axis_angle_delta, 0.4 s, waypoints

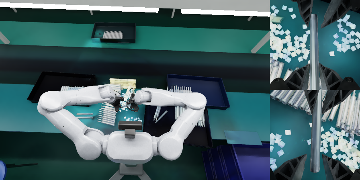R 345 20 114, 15 39 -91, 94 23 25, 24. L 329 101 119, 8 -31 -95, -97 -25 0, 15. Camera -124 -16 1130, 52 0 -85, 3 -100 2

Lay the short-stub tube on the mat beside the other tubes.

right position: 1.3 -10.4 0.8; rotation: -0.28 0.08 0.96 26.2
left position: -4.7 14.4 -1.6; rotation: -0.59 -0.04 -0.80 6.1; gripper: 0.0
